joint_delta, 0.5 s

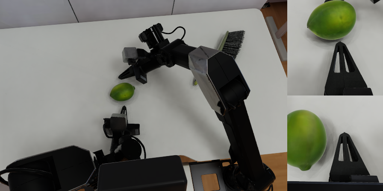R joints 30 138 -100 19 54 -48, 376 36 35, -12 86 -50, 99 9 -8, 0. L joints -71 120 -25 -66 61 -26, 251 37 38, 95 -13 -28, -13 -99 2, 0. Camera 66 -7 673, 34 -4 -94, -11 -99 0

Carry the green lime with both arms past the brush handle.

R526481583409478535500 L532522499466475527500
